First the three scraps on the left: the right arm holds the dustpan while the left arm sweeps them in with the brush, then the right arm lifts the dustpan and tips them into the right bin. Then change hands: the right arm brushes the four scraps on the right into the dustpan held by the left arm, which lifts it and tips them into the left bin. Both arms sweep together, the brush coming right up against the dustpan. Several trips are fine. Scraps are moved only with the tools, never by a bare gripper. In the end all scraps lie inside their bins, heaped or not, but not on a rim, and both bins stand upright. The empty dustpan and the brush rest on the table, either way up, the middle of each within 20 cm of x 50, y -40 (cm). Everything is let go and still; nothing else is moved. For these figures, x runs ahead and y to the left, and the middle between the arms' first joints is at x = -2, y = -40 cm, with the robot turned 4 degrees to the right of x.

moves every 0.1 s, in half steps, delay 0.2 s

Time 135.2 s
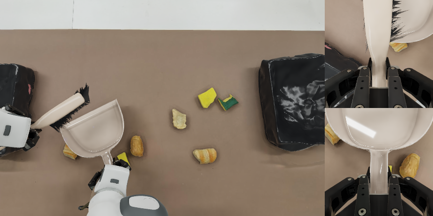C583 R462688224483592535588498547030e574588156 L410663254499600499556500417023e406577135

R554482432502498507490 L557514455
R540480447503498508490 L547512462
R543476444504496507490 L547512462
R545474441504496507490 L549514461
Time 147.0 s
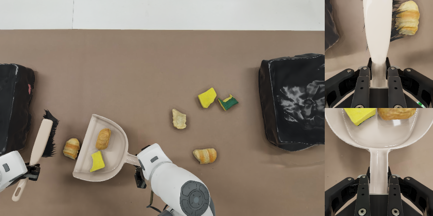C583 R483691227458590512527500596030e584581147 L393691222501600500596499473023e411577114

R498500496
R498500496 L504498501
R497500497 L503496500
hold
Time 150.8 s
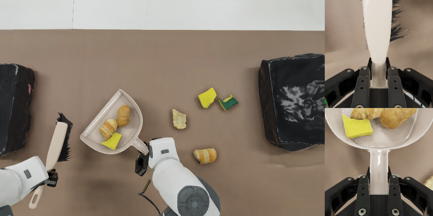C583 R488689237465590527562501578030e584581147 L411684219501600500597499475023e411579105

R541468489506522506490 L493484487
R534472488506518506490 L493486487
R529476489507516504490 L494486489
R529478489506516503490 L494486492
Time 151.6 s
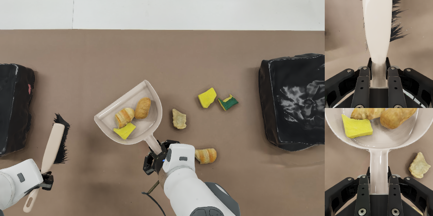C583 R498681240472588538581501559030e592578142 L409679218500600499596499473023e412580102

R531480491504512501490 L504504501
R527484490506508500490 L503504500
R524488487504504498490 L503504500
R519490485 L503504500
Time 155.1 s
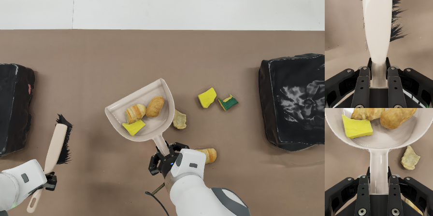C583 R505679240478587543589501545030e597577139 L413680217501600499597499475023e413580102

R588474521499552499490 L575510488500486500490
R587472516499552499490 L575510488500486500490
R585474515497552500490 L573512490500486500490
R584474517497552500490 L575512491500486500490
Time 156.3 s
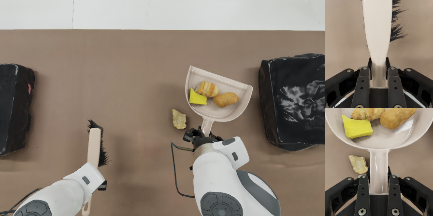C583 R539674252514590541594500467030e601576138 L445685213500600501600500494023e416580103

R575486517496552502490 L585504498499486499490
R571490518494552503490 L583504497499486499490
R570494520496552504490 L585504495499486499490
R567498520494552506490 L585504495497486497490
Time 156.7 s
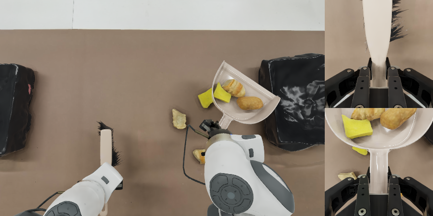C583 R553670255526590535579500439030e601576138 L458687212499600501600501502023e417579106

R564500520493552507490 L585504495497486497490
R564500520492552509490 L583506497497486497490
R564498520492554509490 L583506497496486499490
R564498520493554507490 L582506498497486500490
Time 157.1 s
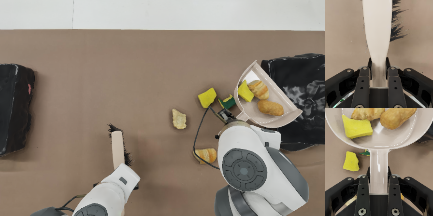C583 R565668259534590527560501420030e601577141 L470688210500600501600500508023e418579111

R561498520493554507490 L579504501499486501490
R553488517488536521490 L575504505499486501490
R546478516484520534490 L571504507500486503490
R544466515481508546490 L569506508500488506490
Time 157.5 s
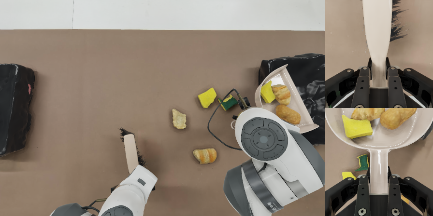C583 R576666262537591516536502407030e600577144 L483690208502600500599498516023e420578116

R546458513480500550490 L571506510500488506490
R545454510481496551490 L574508510499488504490
R544454509483494553490 L575508511500488503490
R543456510483492553490 L574512513499488501490
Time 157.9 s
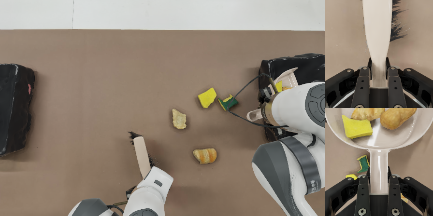C583 R585662266519598506527501404030e602578146 L494692206501600500597499522023e421578124

R543458513483492553490 L572516511499488501490
R546462522486492553490 L570526511499488501490
R547466529486492553490 L568534510499488501490
R549470533486492553490 L557548510499492501490
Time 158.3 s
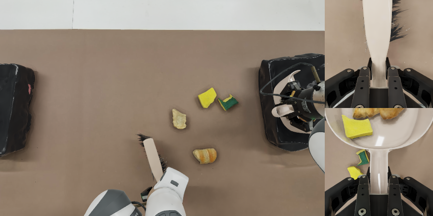C583 R593654266494600498526499404030e605578148 L505694205500600500596499529023e420579136

R552470536486492553490 L547560509497494500490
R552472538488492550490 L529554511
R548474540493492545490 L514542514
R540478539495494540490 L505526518
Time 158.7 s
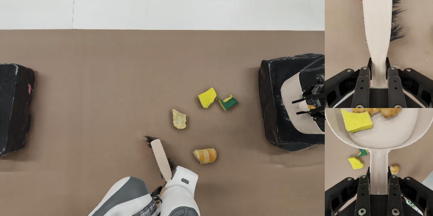C583 R603649268470595489527497404030e607581157 L512701204501600499594499533023e420581150

R522484532498494528490 L500510520506500503490
R515486528501492525490 L500502520507500504490
R509484525502492524490 L499502518507500504490
R510484521502492524490 L498504520507500504490
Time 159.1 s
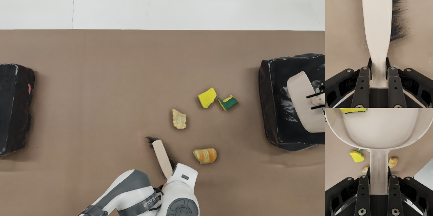C583 R610646271456588484526496404030e610586167 L514705204502600496594499534023e420584156

R515484519503494523490 L498504520507500504490
R516486518503494523490 L496504518506500506490
R513488518503494523490 L498506517506500506490
R513488518503494523490 L498506517506500506490
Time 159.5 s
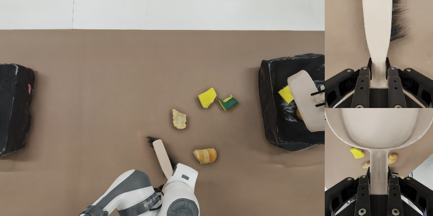C583 R612645272451585482527495404030e612589172 L514705204502600497594499534023e420584156

R510490518505494521490 L498504517506500506490
R506492517506494517490 L499502513
R500494514506494514490 L499500513
R496492513507494513490 L499500513
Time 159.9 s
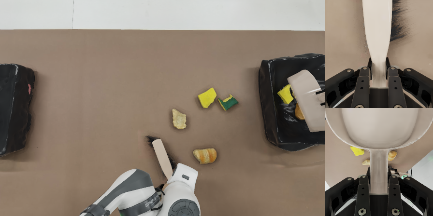C583 R615644273446582481527495404030e614592175 L514706205501600498594499534023e420584157

R493492510507494513490 L499500510
R493492510507496513490 L500498506
R499496507506496511490
R500498506504498507490
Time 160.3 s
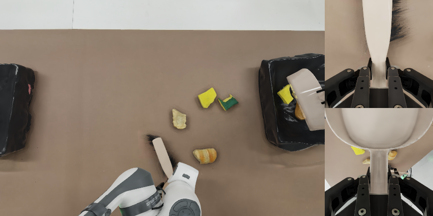C583 R615643274445581481528496404030e615593177 L514706206501600500594499534023e420584157

hold
hold
R496500499
R497500500
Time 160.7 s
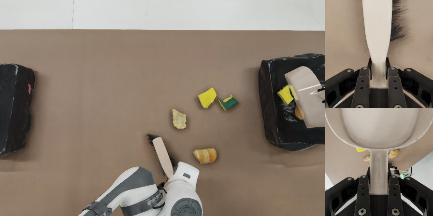C583 R615643275442579482530500405030e616594177 L514706206500600500594500534023e420585158

hold
hold
hold
R494484497 L497500500500500500540
R489466495500500494490 L497500500500500500540
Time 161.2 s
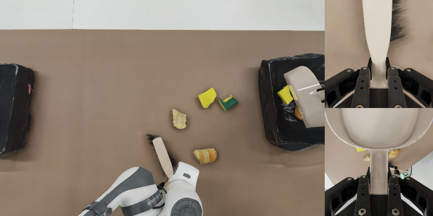C583 R615643275442579482530500405030e616594177 L514706206500600499594500534023e420585158

R481452493501500493490 L497500500500500500540
R477442489501502490490 L497500500500500500535
R474438486500502489490 L497500500500500500524
R476438482500504486490 L497500500500500500512
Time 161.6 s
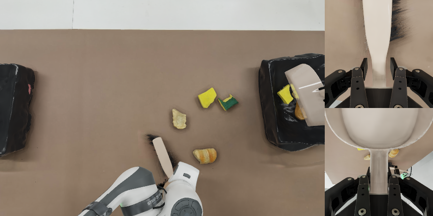C583 R614639275443580482531501405030e616594177 L514706206500600499594500534049e420585158

R457466484501496482490 L492472506500502500500
R439494486502490474490 L486444512501504499500
R419518489504484470490 L482418516501506499500
R432524493504490476490 L480424512
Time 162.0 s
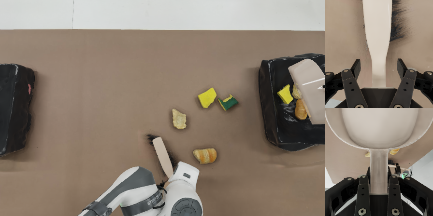C583 R609631275446582483533502406030e614592175 L514706207500600499594500534067e420584157

R429528493507490476490 L465430522504510501500
R433528489507488476490 L453440532503514503500
R428528486509486473490 L443444542501516501500
R443522484508490477490 L453456535500512500500
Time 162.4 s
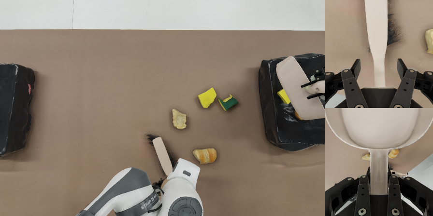C583 R596634276456588481541501409030e608591174 L512696211500600501595500531067e419582152

R439522486509488479490 L449466542500514500500
R437524487511488477490 L446474545501518499500
R430528489514486474490 L438476554500520497500
R443524487511490477490 L449480542500516497500
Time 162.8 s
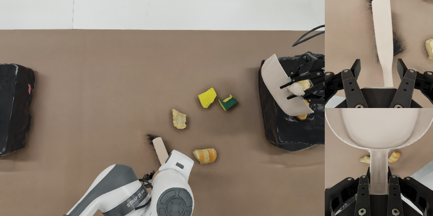C583 R585637276466592482549501413030e603589172 L505691219499600502597501524067e418581148

R440526487511488477490 L446480545500516497500
R440526487514488477490 L447478546501518499500
R435530490515486476490 L440476554501520499500
R447524488514490480490 L453478541501516499500
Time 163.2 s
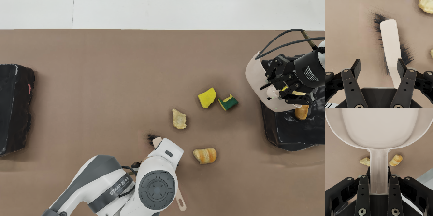C583 R574641277476596484557500418030e599588170 L497690227499600502599501515067e417580148

R445526488514490480490 L449478542501516499500
R443528490515488478490 L446478545501518499500
R436532491518486478490 L440476554501520499500
R449524490515490481490 L451480542500516500500
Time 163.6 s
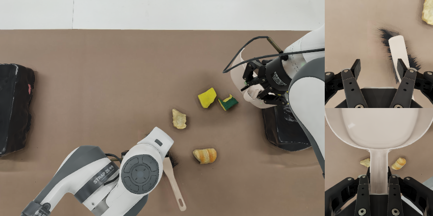C583 R563645277484598488563500422030e595588169 L489688236499600504600500507067e415580149

R447528491515490481490 L449480545499516499500
R446530493517488480490 L449480548500520497500
R438536496519486480490 L445480558500522497500
R450530497517490483490 L456486546500518497500
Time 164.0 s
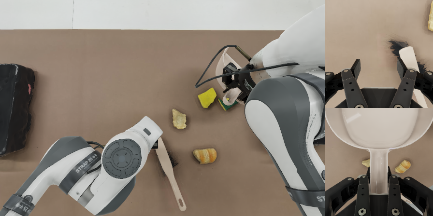C583 R553649277491599492568500427030e591588168 L482686243499600504600501501067e414580150

R448532497517490483490 L456486549500518497500
R446536501517490483490 L457488553500520497500
R438542507519488483490 L450488563499524499500
R449538507517490483490 L460494553497520497500
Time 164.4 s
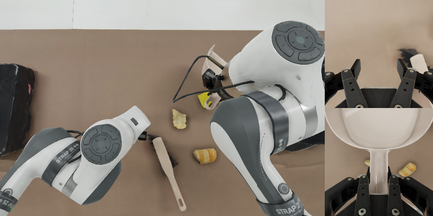C583 R542654276498600498574500433030e587588166 L473683252499600506600501491067e412581151

R445540508518490484490 L460496559497520497500
R442542511518490484490 L459496563498522496500
R434546511521488484490 L451492572500524497500
R448538508517492485490 L460494559498520496500
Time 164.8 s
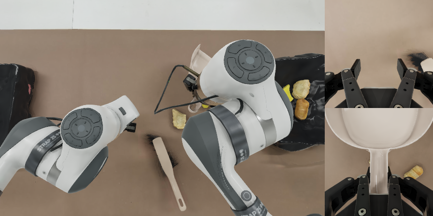C583 R532660276503600504579500438030e584590166 L465680259500600507599501483067e410581153

R445540508519490485490 L460494562498520496500
R442540511519490485490 L458494565500522497500
R432542513522488485490 L451490572500524497500
R445534508518490487490 L463494559500520497500
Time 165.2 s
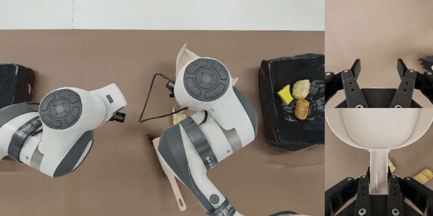C583 R523666277506599509582500442030e580592167 L459679267501600507597501476067e408583157

R442538511520490488490 L460494562498520496500
R439542514520490488490 L459494566498522496500
R432548516522488488490 L451490575500524497500
R445538514520490488490 L460492562500520497500
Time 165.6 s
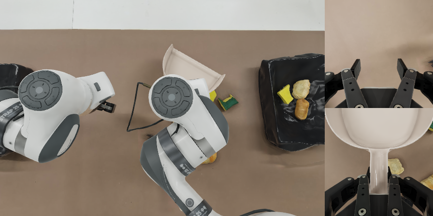C583 R514672277510598515585500448030e575594168 L451677275501600508595501467067e405585162

R448546514518492490490 L478498543498514496500
R452554515518492490490 L496504524498510496500
R451564519520492491490 L505504513500508497500
R461552518518494493490 L504504507499506499500
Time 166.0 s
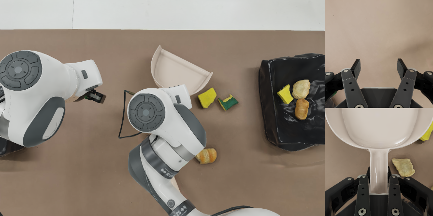C583 R504681277512597522588499453030e570598169 L444675284503600508592501460067e402587167

R471554513514496494490 L504502507499506499500
R480550512513496495490 L504502507499506499500
R488546513513498495490 L506502508
R490542510513498495490 L506504506
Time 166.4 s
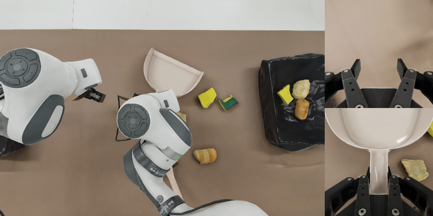C583 R499691278513596526590500456030e566602171 L444675284503600508591501459067e401588168

R492536506510498496490 L504504504
R493530504510498496490
R494520503510498496490
R494516503511498497490
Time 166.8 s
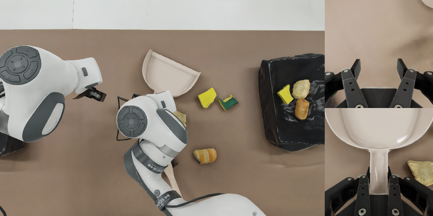C583 R498698279514595527590500456030e564605173 L445676285504600507590500457067e401589169

R496516502510498496490
R497520500508498497490
R500522500508498497490
R500522500508498497490
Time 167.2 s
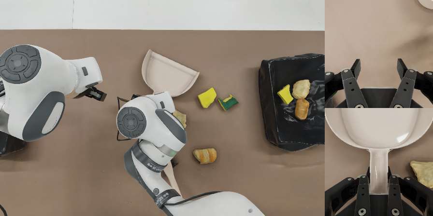C583 R497700279514595528590500456030e564606173 L445676285504600507590499457067e401589169

R500518500507498496490
R501514499507498496490
R501510499507500496490
R501510501507500496490
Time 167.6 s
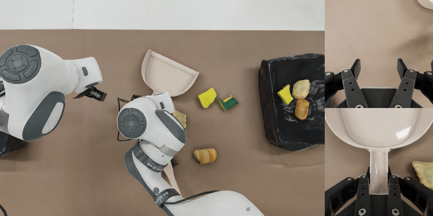C583 R497702279513595528590500456030e563606173 L445676285504600507590499457067e401589169

R501508501507500496490
R501508501507500496490
R500506500507500496490
hold
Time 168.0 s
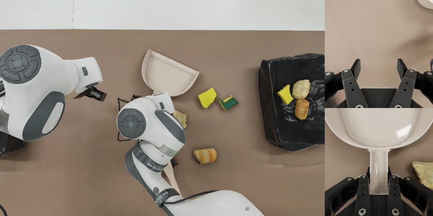C583 R497703279514595529590500456030e563607173 L445676285504600507590499457067e401589169

hold
hold
hold
hold
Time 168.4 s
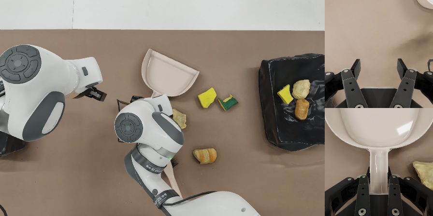C583 R497703279516594531590500456030e563607173 L445676285504600507590499457067e401589169

hold
hold
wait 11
R501498499500498500537
R501498499500498500537
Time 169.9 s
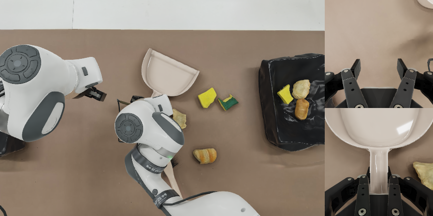C583 R497703280515594532590500456030e562607173 L445675285504600507590500457067e401589169

R501498499500498500537
R499498499499500501529
R499498499499500501516
hold
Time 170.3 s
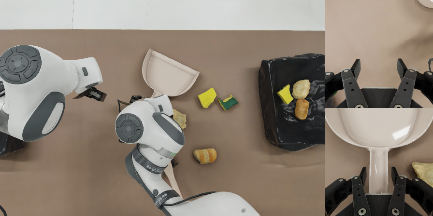C583 R497703279516594532590500456057e563606173 L445675285504600507590500457067e401589169

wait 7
R495476485499498501500 L518496498
R494450469497496503500 L534490496
R493430455496494502500 L548486493
R500428431493488502500 L559492493
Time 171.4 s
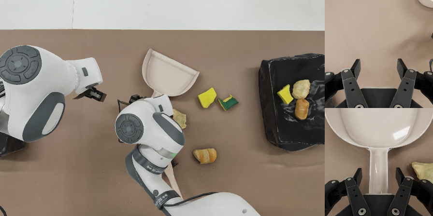C583 R497702279515594532590500457067e563605172 L445675285504600507590500457067e401589169

R511436411490484502500 L564498494
R518450401489482500500 L564504497
R526466392487478502500 L564508500
R529478389486476503500 L565514501
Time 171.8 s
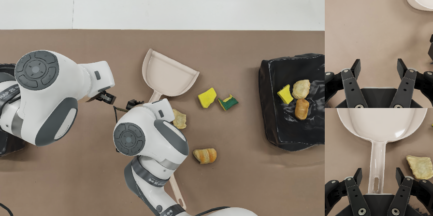C583 R496693274512594532592501461067e566600168 L452675283503600507590500457067e403588169

R530486390485474505500 L565518504
R530492393485472505500 L568522507
R532494395485470505500 L570526511
R530494399486470506500 L571528513
